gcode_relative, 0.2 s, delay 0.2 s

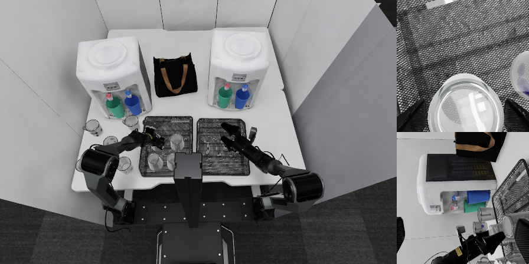R 291 -138 234, 72 68 -13, -11 -7 -99, 99. L 335 193 76, 40 -14 -90, -32 -95 0, 71. Camera -162 -4 1091, 47 -2 -88, -3 -100 1

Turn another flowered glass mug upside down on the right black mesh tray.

T1 G91 G1 X0.0 Y0.0 Z0.0 A0.0 B0.0 C0.0 S99.6
T2 G91 G1 X-14.7 Y11.5 Z30.1 A0.2 B0.8 C3.1 S99.6
